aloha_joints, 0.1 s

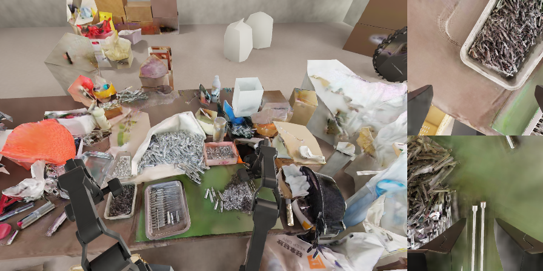R joints -11 135 116 -66 -4 -31, 469 -249 34, 10 5 -99, 35 -94 -1, 22. L joints 44 90 82 -74 0 0, 221 381 162, 11 11 -99, 69 -73 0, 85. Camera -49 -26 879, 68 5 -73, 8 -100 1
[0.764, 1.572, 1.440, -1.288, -0.001, 0.005, 0.99, -0.187, 2.351, 2.019, -1.154, -0.068, -0.542, 0.26]

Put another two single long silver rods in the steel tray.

[0.764, 1.572, 1.440, -1.288, -0.001, 0.005, 1.00, -0.187, 2.351, 1.979, -1.112, -0.063, -0.541, 0.26]
